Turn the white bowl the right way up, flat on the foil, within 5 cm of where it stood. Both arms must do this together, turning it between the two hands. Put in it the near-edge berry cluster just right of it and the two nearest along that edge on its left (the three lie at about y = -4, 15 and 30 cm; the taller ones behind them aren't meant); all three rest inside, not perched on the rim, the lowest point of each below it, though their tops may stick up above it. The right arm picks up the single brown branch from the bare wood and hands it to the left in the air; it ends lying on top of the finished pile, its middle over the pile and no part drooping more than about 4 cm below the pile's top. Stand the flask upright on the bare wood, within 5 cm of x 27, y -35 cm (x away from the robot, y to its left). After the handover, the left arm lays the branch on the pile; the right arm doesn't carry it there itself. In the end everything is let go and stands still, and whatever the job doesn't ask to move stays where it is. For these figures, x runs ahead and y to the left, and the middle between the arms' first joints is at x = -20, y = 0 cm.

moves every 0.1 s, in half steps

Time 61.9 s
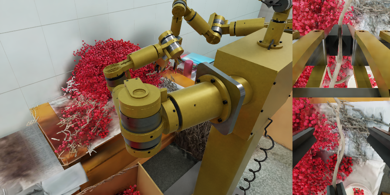C537 R537650532498594533570525433082e592597516 L518650515499577563572545447004e470597415

R505472506501500502514
R505472506
R505472506
R503484505e502478510
R499496503e503486507
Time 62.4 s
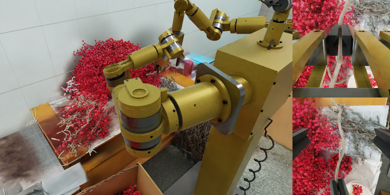C537 R539645533497594533570525433090e593593518 L518650515499577563572545447004e469597415

R501498506
hold
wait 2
L490502494497500499496e495502498
L465510477490498494496e470508488
L431516458484498485496e438516472
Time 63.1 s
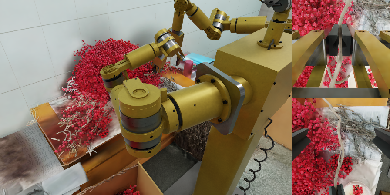C537 R539645533497594533570525433090e593592519 L512651512501580560573540445004e464598412

L404514437481498478496e409526453
L383506416480500472496e390532433
L372492399484504470496e379536409
L367474384490506469496e379536389
L367456375499508470496e385536371
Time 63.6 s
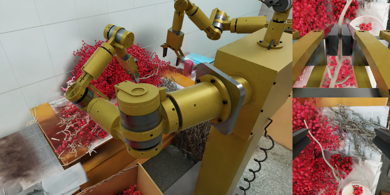C537 R539645533497594533570525433090e593592519 L484649485527585546575512435004e437606391

L372440366508510474496e399532358
L381430362516510482496e416526352
L393428365520510491496e436518356
L410434372521510497496e454510367
L432442390521508501496e470504386
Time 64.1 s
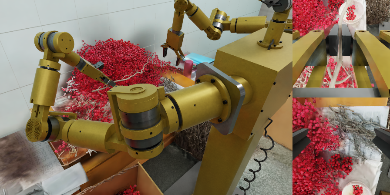C537 R539645533497594533570525433090e593592519 L459630450542573554566515427004e419611357

L452458417515504504496e481500414
L471476449508502503496e491498449
L487492482e498498481
L496500497
hold
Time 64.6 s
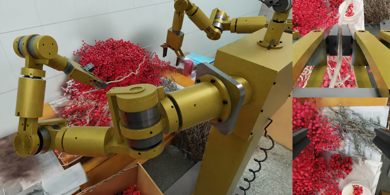C537 R539645533497594533570525433090e593592519 L454626441542571557565520426004e417611344

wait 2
L428522497493476494496e498504468
L256580463481424487496e500508394
L306568460485440492496e501506413
L273588395479432497496e506494397
L248590370476424500496e510486396
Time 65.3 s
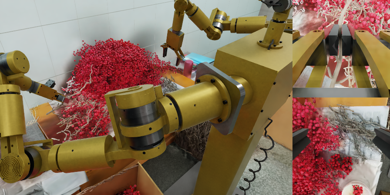C537 R539645533497594533570525433090e593592519 L402643427512577562595509470004e418612326

L371550411484460499496e506488442
L476512478497492499496
hold
hold
hold
